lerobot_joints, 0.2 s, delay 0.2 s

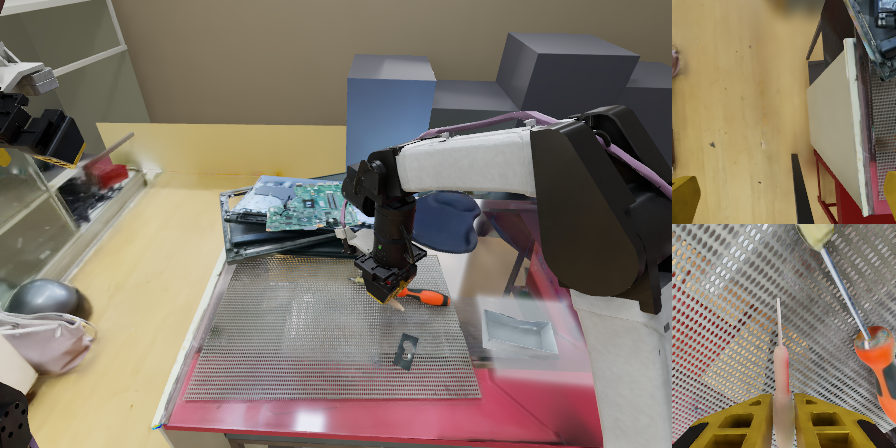R joints 39 121 95 -65 0 -9, 310 -96 58, -3 -2 -100, 73 -68 -1, 11. L joints 13 78 97 -84 5 10, 272 386 306, 43 0 -90, 2 -100 1, 94. Camera -110 -54 525, 79 9 -61, 11 -99 0
{"right_j1.pos": 38.5, "right_j2.pos": 121.4, "right_j3.pos": 94.9, "right_j4.pos": -65.3, "right_j5.pos": 0.1, "right_j6.pos": -8.7, "right_grip.pos": 11, "left_j1.pos": 12.8, "left_j2.pos": 77.7, "left_j3.pos": 96.9, "left_j4.pos": -84.3, "left_j5.pos": 5.2, "left_j6.pos": 10.4, "left_grip.pos": 100}

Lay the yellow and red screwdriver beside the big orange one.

{"right_j1.pos": 37.0, "right_j2.pos": 123.9, "right_j3.pos": 99.5, "right_j4.pos": -66.4, "right_j5.pos": 0.3, "right_j6.pos": -40.2, "right_grip.pos": 7, "left_j1.pos": 12.8, "left_j2.pos": 77.7, "left_j3.pos": 96.9, "left_j4.pos": -84.3, "left_j5.pos": 5.2, "left_j6.pos": 10.4, "left_grip.pos": 100}
